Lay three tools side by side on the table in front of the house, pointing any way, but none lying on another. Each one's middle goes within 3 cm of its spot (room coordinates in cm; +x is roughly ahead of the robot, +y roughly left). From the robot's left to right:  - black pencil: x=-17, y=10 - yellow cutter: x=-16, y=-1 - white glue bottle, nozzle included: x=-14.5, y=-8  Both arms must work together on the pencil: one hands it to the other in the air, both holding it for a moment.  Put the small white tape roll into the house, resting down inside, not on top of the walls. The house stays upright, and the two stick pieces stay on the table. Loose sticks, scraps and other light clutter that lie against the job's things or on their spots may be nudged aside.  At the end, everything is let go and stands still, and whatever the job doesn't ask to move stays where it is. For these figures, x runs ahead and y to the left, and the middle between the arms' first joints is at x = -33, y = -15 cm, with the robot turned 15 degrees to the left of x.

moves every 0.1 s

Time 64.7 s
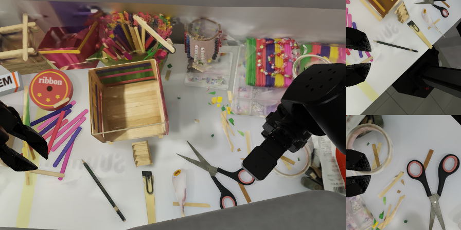C574 R555713294503600503427501569006e595575274 L431693278537587466431501428022e378608228

R474452511503499503495
R463455513504499505495
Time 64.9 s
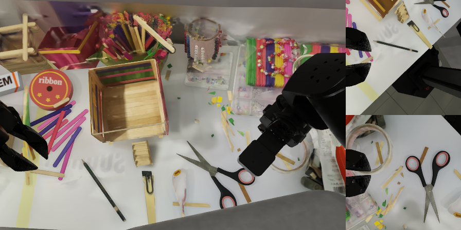C574 R549702296501600505427497569006e596567272 L431693278537587466431501428022e378608228

R455457514505498506495e499484497
R455458513504498505495e498487498
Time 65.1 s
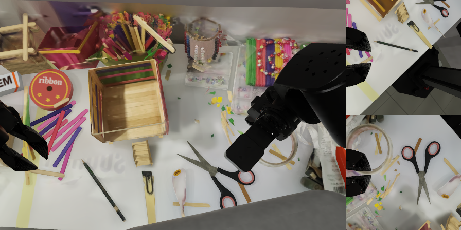C574 R540693298497600507427493568006e595564272 L431693278537587466431501428022e378608228

R453458513504498506495
R453457514505498506495
